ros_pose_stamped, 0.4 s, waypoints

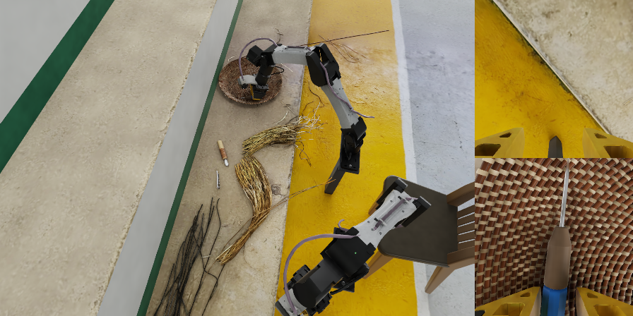R 453 -427 19, 27 19 -94, 41 -91 -7, 21. L 171 447 242, 25 32 -91, 79 -62 0, 35. Camera 292 605 1153, 12 -51 -85, -97 -23 0
right_pose: {position: {x: 0.4526, y: -0.4270, z: 0.0188}, orientation: {x: -0.965, y: -0.202, z: -0.154, w: 0.067}}
right_gripper: {position: 0.0207}
left_pose: {position: {x: 0.1708, y: 0.4471, z: 0.2424}, orientation: {x: -0.880, y: -0.428, z: -0.188, w: 0.089}}
left_gripper: {position: 0.0355}

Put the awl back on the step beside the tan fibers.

right_pose: {position: {x: 0.4615, y: -0.4442, z: 0.0196}, orientation: {x: -0.973, y: -0.199, z: -0.114, w: 0.027}}
right_gripper: {position: 0.0203}
left_pose: {position: {x: 0.1707, y: 0.4470, z: 0.2426}, orientation: {x: -0.880, y: -0.428, z: -0.188, w: 0.089}}
left_gripper: {position: 0.0356}
